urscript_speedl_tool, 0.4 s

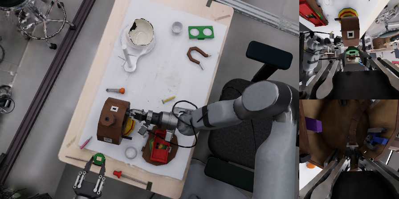R -127 887 77, -98 -2 22, -3 -98 -22, 12. L -172 782 -105, 21 45 87, -97 0 24, 37. Camera 1037, 1 99 13, 100 -1 0

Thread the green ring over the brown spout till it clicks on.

speedl(in_tool([0.024, 0.025, 0.000, 0.00, 0.00, 0.00]), a=5) # right
rq_move(255) # right
speedl(in_tool([0.000, 0.000, 0.000, 0.00, 0.00, 0.00]), a=5) # left
rq_move(255) # left
